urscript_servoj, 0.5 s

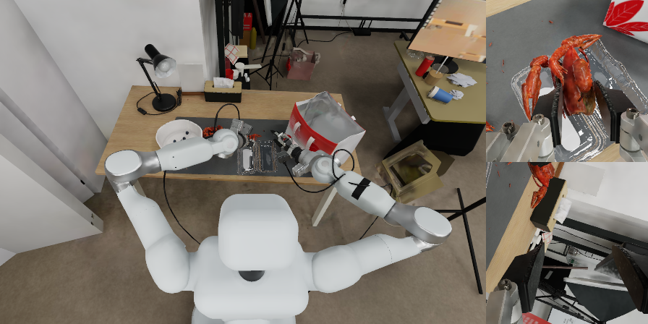R joints 41 18 -78 117 -13 -8 -10, 591 -121 266, 80 54 -25, 6 34 94, 59. L joints -45 -57 74 -99 -133 28 -38, 613 -24 193, 56 -36 -74, -47 -88 8, 27. Camera -148 37 1151, 56 -2 -83, 0 -100 2
servoj([0.7118, 0.3180, -1.3678, 2.0461, -0.2221, -0.1331, -0.1700]) # right
rq_move(105) # right
servoj([-0.7769, -0.9905, 1.2950, -1.7295, -2.3156, 0.4872, -0.6675]) # left
rq_move(187) # left

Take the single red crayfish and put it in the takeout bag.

rq_move(104) # right
servoj([-0.8290, -1.0030, 1.3031, -1.5706, -2.0318, 0.6145, -0.1221]) # left
rq_move(255) # left
